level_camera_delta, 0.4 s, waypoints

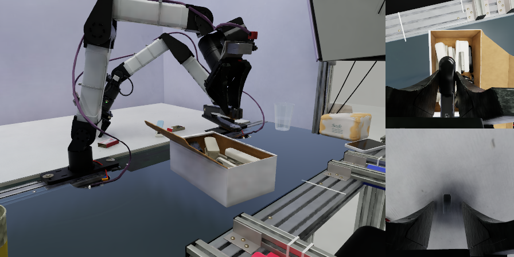R -377 314 1152, -50 85 -14, -28 0 96, 52. L 98 134 718, 37 68 -64, -86 -2 -52, 29. Camera 331, 0 25 97, 100 0 0

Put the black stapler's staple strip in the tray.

R500500500500500500492 L504519502500501500471
